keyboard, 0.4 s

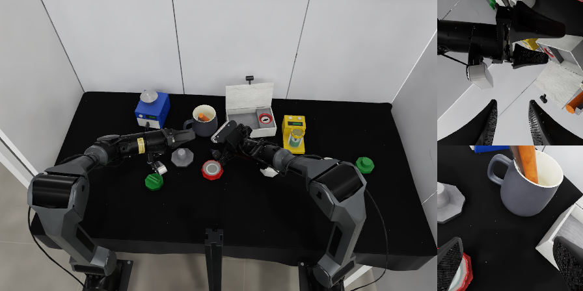R 14 868 636, -48 60 64, 65 -24 72, 87. L -88 772 584, 92 20 34, -38 70 61, 30. Camera 961, 0 81 58, 100 0 0

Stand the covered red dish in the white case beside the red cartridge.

R> a1 f11 s25 k7 q4 l4 z12 L> a1 w2
